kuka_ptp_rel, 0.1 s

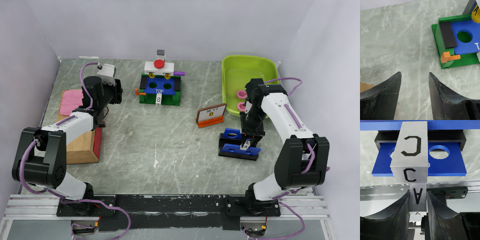R joints 5 87 69 -75 -1 11, 206 -279 133, -6 2 -100, -13 -99 -2, 22. L joints -9 87 44 22 4 2, 438 230 149, 91 -20 -36, -21 -98 0, 41. Camera -178 0 946, 51 -3 -86, -1 -100 4

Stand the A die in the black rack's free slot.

R: PTP_REL {A1 -0.19, A2 0.77, A3 0.42, A4 -0.13, A5 -0.09, A6 -0.13}
R: GRIP(0.0)
L: GRIP(40.4)
